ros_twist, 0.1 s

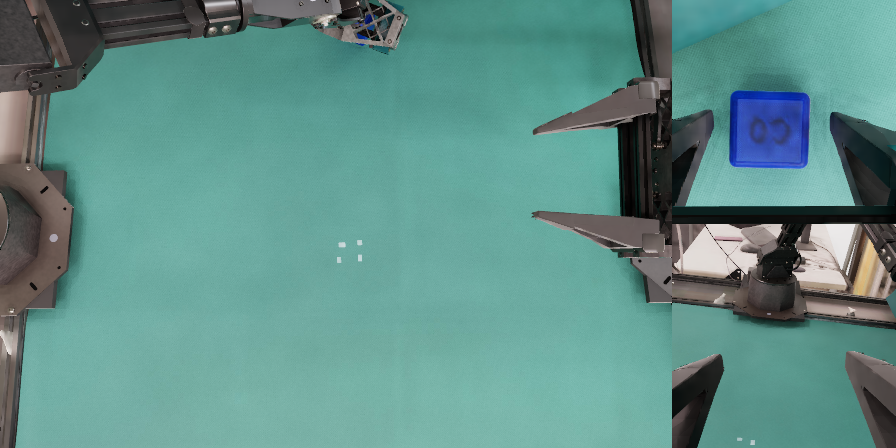R -1 -178 284, 1 100 -3, 99 -1 15, 62. L 304 -17 38, 43 -22 -87, -43 -90 2, 63. Camera -155 5 778, 22 1 -98, -1 -100 -2

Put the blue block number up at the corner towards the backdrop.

right_twist: {linear: {x: 0.000, y: 0.000, z: 0.000}, angular: {x: 0.00, y: 0.00, z: 0.00}}
right_gripper: {position: 0.062}
left_twist: {linear: {x: 0.001, y: -0.001, z: 0.009}, angular: {x: 0.00, y: 0.00, z: 0.00}}
left_gripper: {position: 0.063}
